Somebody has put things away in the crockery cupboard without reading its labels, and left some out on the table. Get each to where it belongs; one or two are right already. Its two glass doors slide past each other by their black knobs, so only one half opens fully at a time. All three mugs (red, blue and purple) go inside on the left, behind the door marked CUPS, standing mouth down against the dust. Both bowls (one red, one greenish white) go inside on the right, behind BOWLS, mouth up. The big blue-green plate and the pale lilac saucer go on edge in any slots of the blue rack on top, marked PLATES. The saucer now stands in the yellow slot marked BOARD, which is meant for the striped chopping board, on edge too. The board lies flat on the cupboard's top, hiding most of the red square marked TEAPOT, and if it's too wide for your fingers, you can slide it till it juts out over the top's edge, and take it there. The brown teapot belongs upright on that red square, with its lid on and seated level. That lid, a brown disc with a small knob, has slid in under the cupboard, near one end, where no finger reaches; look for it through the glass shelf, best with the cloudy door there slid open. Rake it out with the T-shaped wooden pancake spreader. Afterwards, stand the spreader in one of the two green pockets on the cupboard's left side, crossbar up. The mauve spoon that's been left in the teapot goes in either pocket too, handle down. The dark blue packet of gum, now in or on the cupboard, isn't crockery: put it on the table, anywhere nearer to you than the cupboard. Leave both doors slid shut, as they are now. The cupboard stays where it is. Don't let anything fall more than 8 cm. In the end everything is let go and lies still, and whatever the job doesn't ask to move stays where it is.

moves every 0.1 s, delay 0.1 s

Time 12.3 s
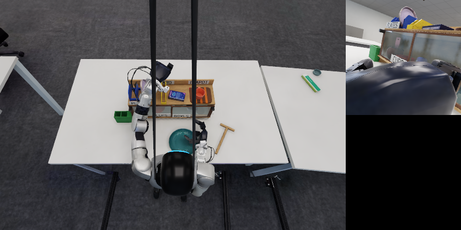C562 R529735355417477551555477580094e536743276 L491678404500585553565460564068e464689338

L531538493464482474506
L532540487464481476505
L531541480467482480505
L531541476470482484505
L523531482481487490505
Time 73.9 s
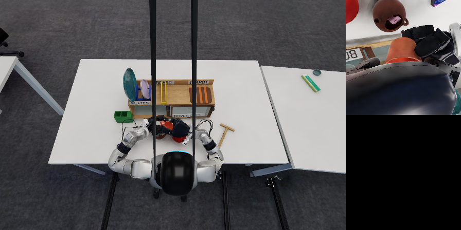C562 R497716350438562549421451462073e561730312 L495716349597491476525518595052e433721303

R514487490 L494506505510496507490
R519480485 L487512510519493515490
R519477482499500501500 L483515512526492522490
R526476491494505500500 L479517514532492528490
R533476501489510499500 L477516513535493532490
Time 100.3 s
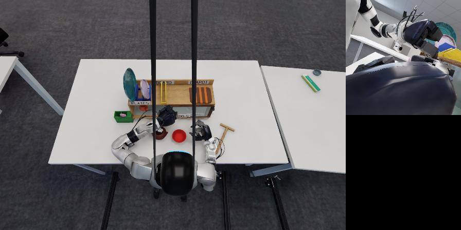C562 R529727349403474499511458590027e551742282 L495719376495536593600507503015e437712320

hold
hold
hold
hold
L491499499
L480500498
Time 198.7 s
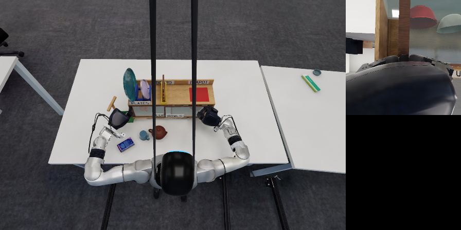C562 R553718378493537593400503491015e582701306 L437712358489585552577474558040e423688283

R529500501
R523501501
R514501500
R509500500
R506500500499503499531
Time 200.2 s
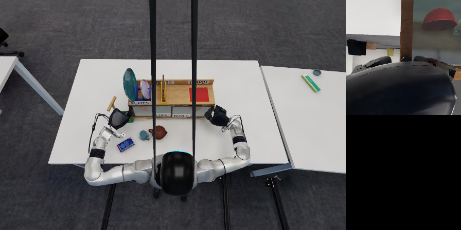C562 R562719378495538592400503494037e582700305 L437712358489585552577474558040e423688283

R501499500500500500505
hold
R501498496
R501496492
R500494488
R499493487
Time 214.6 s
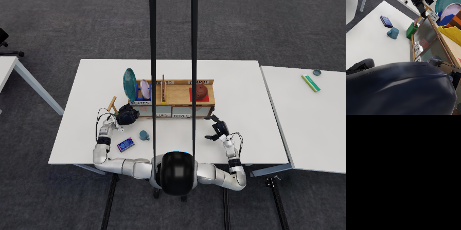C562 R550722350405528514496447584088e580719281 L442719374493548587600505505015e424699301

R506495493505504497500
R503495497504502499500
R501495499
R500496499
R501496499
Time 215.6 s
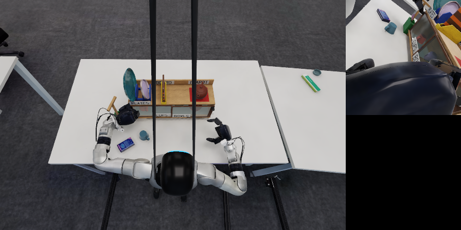C562 R552722347407530521500442581088e579718276 L442719374493548587600505505015e424699301

hold
L510500500
L520500501
L538499501
L551500502
L562500502
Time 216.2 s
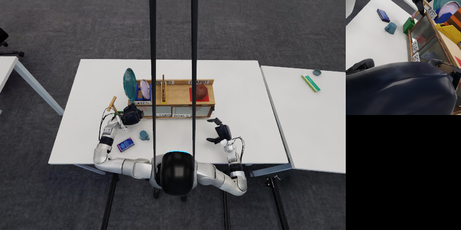C562 R552722347407530521500442581088e579718276 L448719375492548588600507505015e424699301

L565500502
L564500502
L564500501
L560501500
L557502499
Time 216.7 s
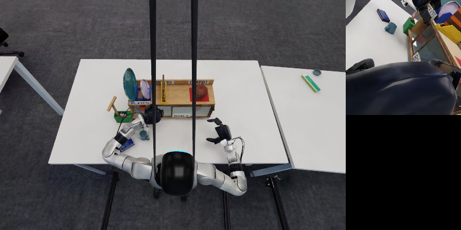C562 R552722347407530521500442581088e579718276 L478718376492547588600505506015e430708311

L544503499
L534503499
L523503499
L519503498
L509501496499502500532
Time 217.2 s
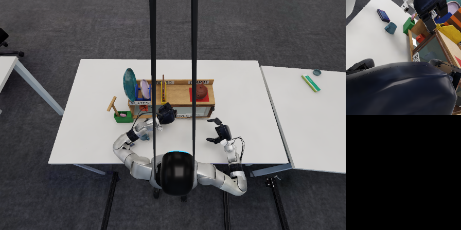C562 R552722347407530521500442581088e579718276 L495718376492547588600505506015e439713320

L503500493499502500532
L502499493500502500523
L504498495500502499516
L504498497500502499511
L504499498500502499509
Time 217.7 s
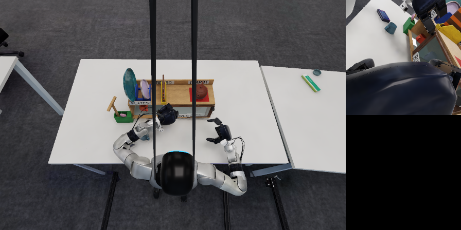C562 R552722347407530521500442581088e579718276 L495718375491547588600507506033e439713321

L504499498500502499507
L504499498500502499506
L503499498500501499506
L502499498500501499506
L501500499500501499506
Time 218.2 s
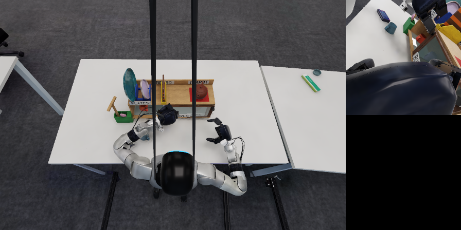C562 R552722347407530521500442581088e579718276 L496718375493547588600506505036e439713321

L500500500500500499505
L500500500500500500505
L500500500500499500505
L500500500500499500505
L500500500500500500505
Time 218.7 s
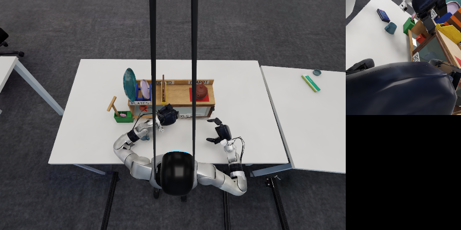C562 R552722347407530521500442581088e579718276 L496718374493548588600506505037e439713320

L500500500500500500505
L500500500500500500505
L502494493500500500505
L504488486500500500505
L503487478500500499514
L500489473499500499514
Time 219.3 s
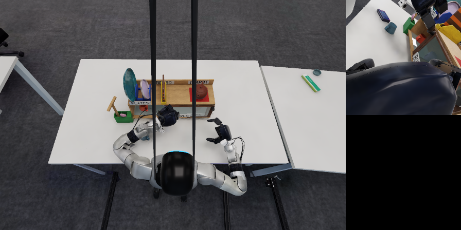C562 R552722347407530521500442581088e579718276 L496716372493548588600505505037e439713320

L489502471497499496521
L480513471495498493518
L469526473494496491523
L465531475494495490520
L459534476495492493524
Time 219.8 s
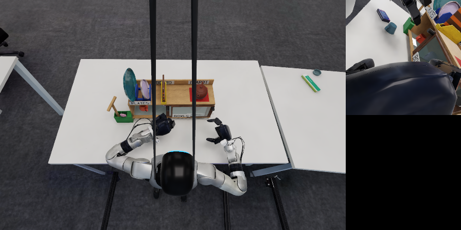C562 R552722347407530521500442581088e579718276 L487723359493557582599498510056e431714306

L457535475495491495520
L457535474496491498516
L457535473496492500511
L464531481498494502508
L471527488499495503507
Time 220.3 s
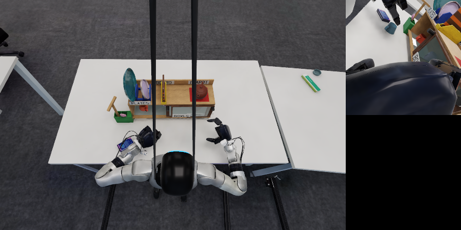C562 R552722347407530521500442581088e579718276 L468741347485567573597495525071e426711283

L482522496500497502506
L488521499499499502506
L495515499498500501506
L498510497498501501505
L501506495498501501505
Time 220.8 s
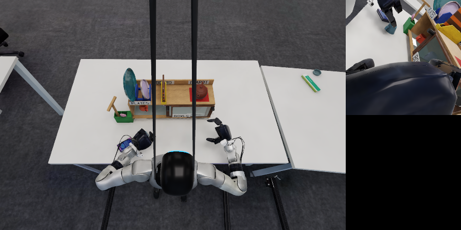C562 R552722347407530521500442581088e579718276 L460747347480566573595496530073e427711280

L501505495498501501505
L501505495498501501505
L501505495498501500505
L501503497498501500505
L501502498499500500505
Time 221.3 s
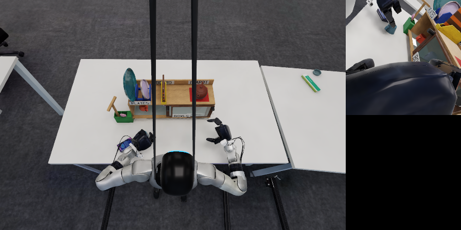C562 R552722347407530521500442581088e579718276 L461748346481566572596497529073e427711280

L500502498499500500505
L500501499500500500505
L500500500500500500505
L500499501500500500505
L500499500500500500505
L499505504500500500505
L498511509500500500505
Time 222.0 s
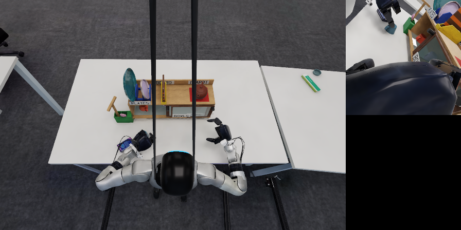C562 R552722347407530521500442581088e579718276 L461749346481567572596497529073e427712280

L497516511500500500505
L496518509499500501505
L496516507499500501505
L497513505499500501505
L498508503499500500460
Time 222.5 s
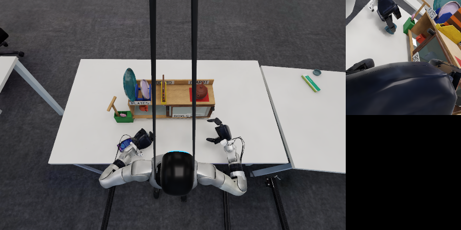C562 R552722347407530521500442581088e579718276 L460755350481567572596497529073e429716283

L499503501500500500460e498498505
L500501500500500500460e498497504
L500500500500500500460
L500500501500499499460
L500501501499500499460
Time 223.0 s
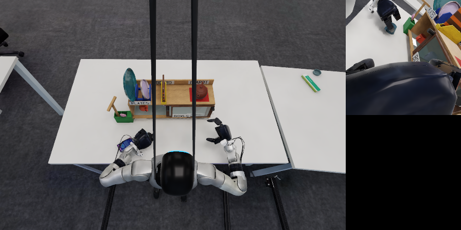C562 R552722347407530521500442581088e579718276 L460756350480566572596498528047e428717284

L499501501500500500460
L500501500
hold
hold
hold
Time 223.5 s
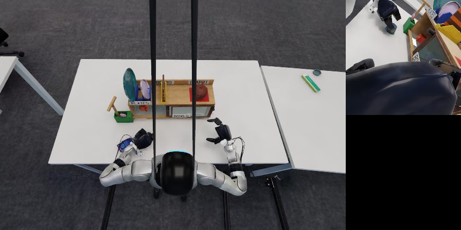C562 R552722347407530521500442581088e579718276 L460756351481566572596497528047e428717284

L499490498
L497479496
L501468500500502499490
L506461507502504498490
L517470521503511498490
L526479533503517498490
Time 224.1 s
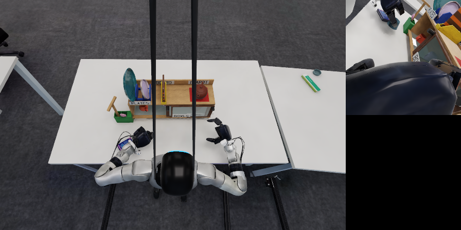C562 R552722347407530521500442581088e579718276 L460746351482566573597499525047e426710286

L531490542501520498490
L529500542497521500490
L521505539496516501490
L513510535494510502490
L504509528496504502490
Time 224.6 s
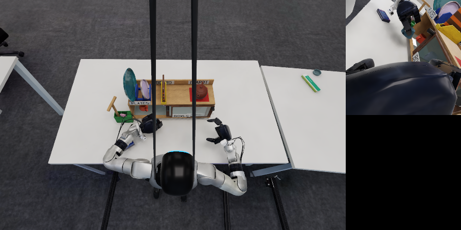C562 R552722347407530521500442581088e579718276 L473741369505565576600496496047e430714305

L499505524
L497501519
L500497518
L501496516
L501495516
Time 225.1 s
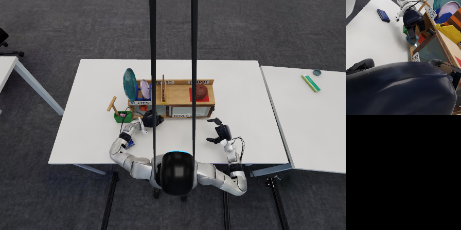C562 R552722347407530521500442581088e579718276 L475745378506568573600498494047e435715314

L500495516
L501495516
L501495515
L501494514
L501494514
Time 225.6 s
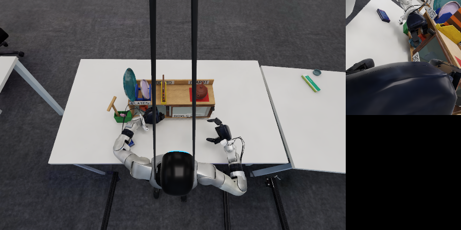C562 R552722347407530521500442581088e579718276 L476745383506568573600498494047e439715319

L501494514
L501494514
L501494514
L501494513
L501494512
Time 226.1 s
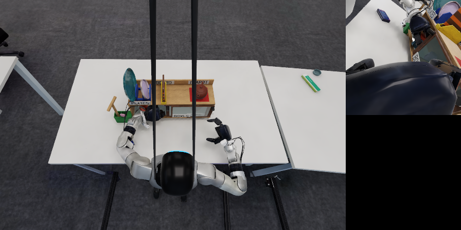C562 R552722347407530521500442581088e579718276 L477746388506568573600498494047e443714323

L501494512e507491511
L501494512e507490511
L501494512
L501494511
L502494510
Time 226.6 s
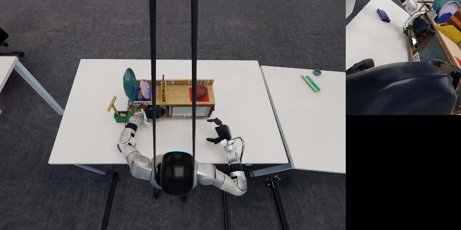C562 R552722347407530521500442581088e579718276 L477746392506568573600499494047e446712327

L501494510
L501496509
L500498507
L500499505
L500501504
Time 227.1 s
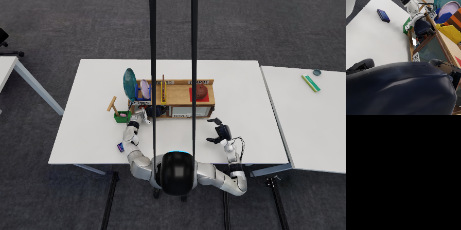C562 R552722347407530521500442581089e579718276 L478746394507567574600497494047e450712329

L500501503501500500525
L499500502500500501525
L499500501500500501521
L500496502501500500513
L501494503502500500510
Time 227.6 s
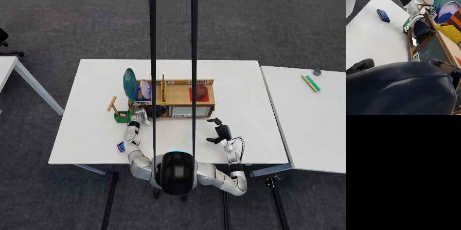C562 R552722347407530521500442581089e579718276 L478748394506568573600497494056e451712330

L501494503502500500508
L501494503502500500507
L500495503501500500506
L500496502501500500506
L500498501500500499505
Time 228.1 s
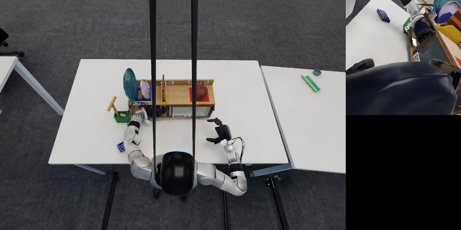C562 R552722347407530521500442581089e579718276 L478747395506567574600498494060e451712330

L501500500500501499505
L501500500500500499505
L501500500500500500505
L501499500500500500505
L499500500500500500505
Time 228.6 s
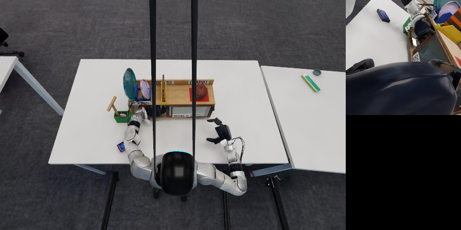C562 R552722347407530521500442581089e579718276 L478746395506567574600497494061e451711330

L499500500500500500505
L500500500500500500505
L500500500500500500505
L500500500500500500505
L500500498500500500505
L500500496500500500505
L501500494500500500505
L502499494500500499505
L502498494500500499505
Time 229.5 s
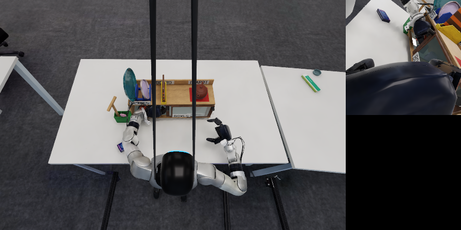C562 R552722347407530521500442581089e579718276 L477746394506567574600498494061e449712329

L502498494500500499505
L501498493500500499505
L501498492500500499505
L503498492500501499505
L504498491500501498505
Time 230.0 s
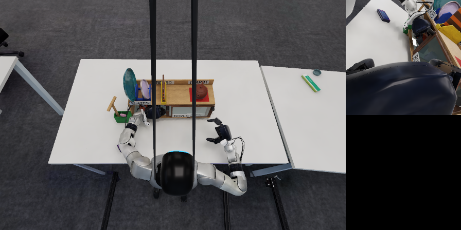C562 R552722347407530521500442581089e579718276 L477746391505567574600499495061e445713326

L503498491500501498505
L502497491500500499505
L501497492500500499505
L502497491500500499505
L500498490500500499505
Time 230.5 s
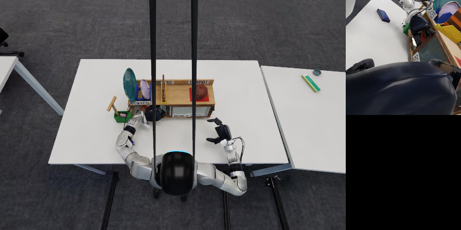C562 R552722347407530521500442581089e579718276 L477746387506567574600498493061e441713323

L499497489501500499505
L499497489501500498505
L499497489501499498505
L500497488501499499505
L499497488501500499505
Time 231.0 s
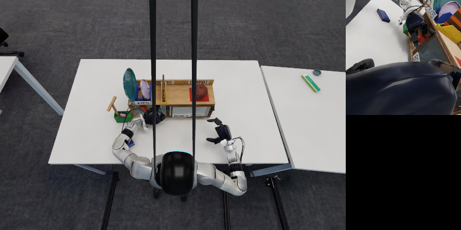C562 R552722347407530521500442581089e579718276 L476746382506568573600498493061e438713318

L499497487501500499505
L498497487501499499505
L498498486501499498496
L498498486
L501493483502500499494
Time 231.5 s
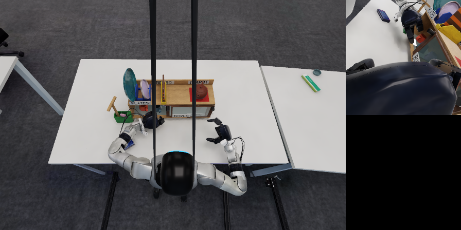C562 R552722347407530521500442581089e579718276 L475746375506568573600498494061e434713313

L505487480504501500495
L520469481509502500490
L534454484514502501491
L541442488518501499487
L541439490520500498491
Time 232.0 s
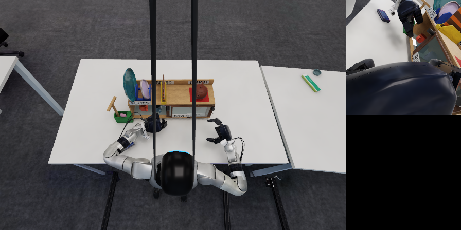C562 R552722347407530521500442581089e579718276 L482736368506560580600500492052e430711309

L533447496518499497494
L526457500515498497500
L516473510510497497500
L510483517507496497500
L502498521504497498500
